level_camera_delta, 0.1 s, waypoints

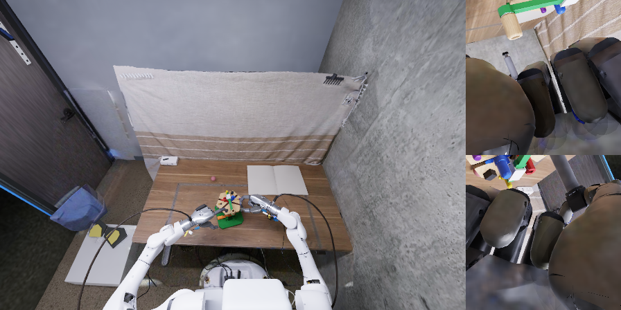R 62 1000 506, -88 44 -15, 17 1 -99, 16, tips -12 -155 232, -8 -175 232, 4 -138 136, 28 -137 128, 36 -151 114. L -64 1045 454, 53 81 26, 42 -52 75, 92, tips -68 119 222, -69 224 220, -24 140 124, -1 144 121, 16 150 113. Camera 1317, 1 74 67, 100 -1 0

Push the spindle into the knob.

R463483506502495512484i500500500m500500500r500500500l500500500 L500500500500500500502t500501500i500499500
